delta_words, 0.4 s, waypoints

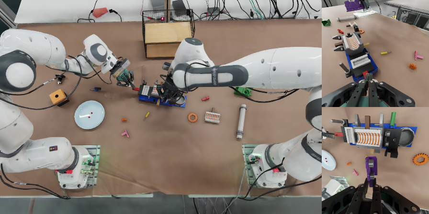R 3 852 336, -29 90 -31, 95 25 -16, 12. L -189 961 469, 56 70 -44, -62 0 -78, 0. Camera 1055, -2 94 33, 100 2 0

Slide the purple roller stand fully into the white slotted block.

R left 98 down 63 near 16 tipnear 1 cw 3 tipright 10 close 12 L up 1 away 1 tipaway 0 open 1
